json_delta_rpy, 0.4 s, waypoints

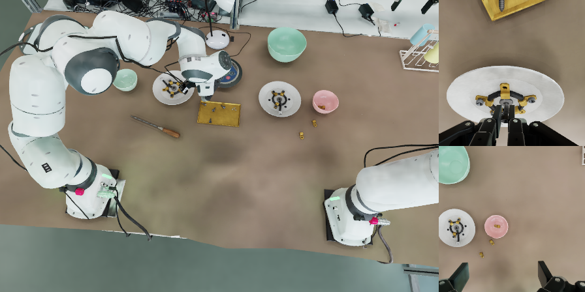R 521 -539 510, -2 0 -100, -3 -100 0, 88. L 474 216 86, 21 57 -79, -94 35 0, 12. Camera -230 -12 1044, 40 3 -92, 9 -100 1

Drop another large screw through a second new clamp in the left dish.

{"left": {"position": {"x": 1.4, "y": 0.5, "z": -2.3}, "rotation": {"roll": 0.3, "pitch": -0.1, "yaw": 0.2}, "grip": 0.00}}
